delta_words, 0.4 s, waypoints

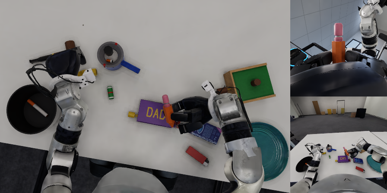R 64 612 13, -83 -53 -19, -56 81 19, 21, tips -19 66 118, -20 103 119, -53 46 56. L -182 691 150, 22 98 3, -10 0 99, 36, tips 9 62 124, 14 113 123, 51 52 62. Camera 751, 0 99 10, 100 0 0

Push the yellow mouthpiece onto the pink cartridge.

R right 0 tipaway 0 close 21t500500500i500500500 L left 5 down 20 away 1 tipnear 1 ccw 1 tipleft 1 open 7t500500500i500499500
